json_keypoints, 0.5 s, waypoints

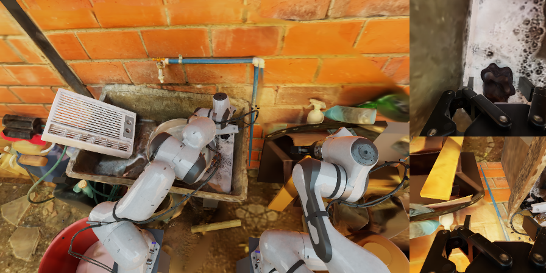R 349 -363 406, 48 0 -87, 1 100 1, 89. L 650 -76 21, 0 -17 -99, -10 98 -17, 79. Camera -109 21 1187, 53 2 -85, 7 -100 2
{"right": {"points": [290.4, -363.2, 511.3, 348.1, -417.3, 406.0, 348.9, -308.5, 406.8]}, "left": {"points": [650.4, -55.9, 139.0, 645.2, -27.8, 12.4, 655.3, -124.5, 29.0]}}

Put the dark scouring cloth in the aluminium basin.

{"left": {"points": [653.2, -56.5, 136.3, 653.9, -61.1, 15.3, 658.4, -92.9, 20.9]}}
